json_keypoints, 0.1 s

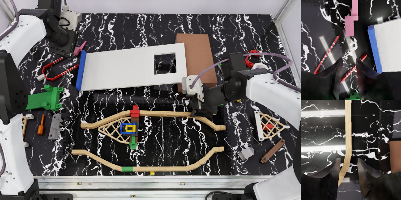R 291 -161 52, 4 71 -70, 100 -3 3, 30. L 517 287 48, 40 -6 -92, -30 -95 -7, 23. Camera -10 -11 724, 45 -1 -89, 0 -100 1
{"right": {"points": [286.1, -247.0, 136.0, 265.8, -160.6, 51.4, 315.8, -162.0, 52.7]}, "left": {"points": [469.0, 294.2, 157.5, 510.3, 266.6, 46.2, 523.4, 307.4, 49.2]}}

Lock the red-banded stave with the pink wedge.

{"right": {"points": [286.1, -246.9, 136.0, 265.9, -160.6, 51.4, 315.8, -162.0, 52.8]}, "left": {"points": [482.4, 291.0, 164.2, 533.7, 257.7, 58.7, 545.1, 299.3, 60.0]}}
